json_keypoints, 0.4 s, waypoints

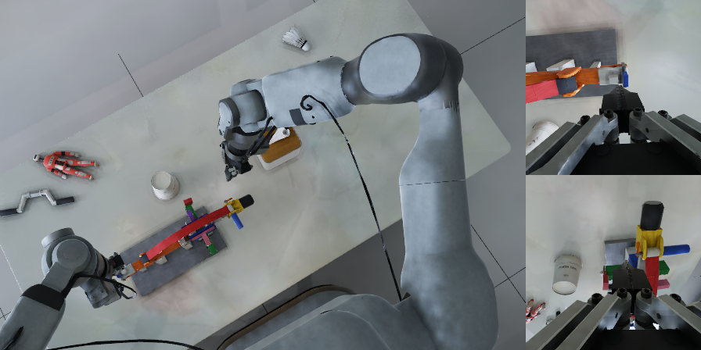R 434 -63 187, -16 34 -93, -99 -4 16, 0. L 370 278 145, 2 -1 -100, -4 100 -1, 0. Camera 143 0 1365, 21 -12 -97, -48 -88 0
{"right": {"points": [453.3, -103.0, 298.0, 443.9, -62.2, 185.1, 424.1, -62.9, 188.2]}, "left": {"points": [367.2, 279.3, 265.4, 369.3, 288.2, 145.4, 370.1, 268.3, 145.6]}}

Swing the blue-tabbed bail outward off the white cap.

{"right": {"points": [451.6, -102.2, 298.3, 443.2, -62.0, 185.2, 423.4, -62.7, 188.2]}, "left": {"points": [365.2, 281.2, 258.6, 366.2, 290.0, 138.5, 366.8, 270.0, 138.7]}}
